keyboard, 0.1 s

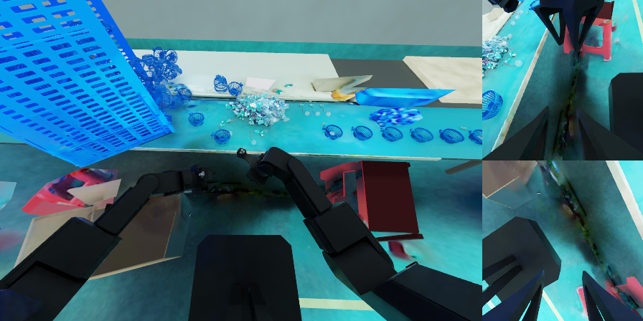R 54 555 254, -26 95 15, 53 1 85, 46. L -91 539 234, 75 56 34, 19 31 -93, 34. Base. Camera 632, 0 87 50, 100 0 0

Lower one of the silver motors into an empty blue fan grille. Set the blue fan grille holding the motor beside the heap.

B 5 0 0.0
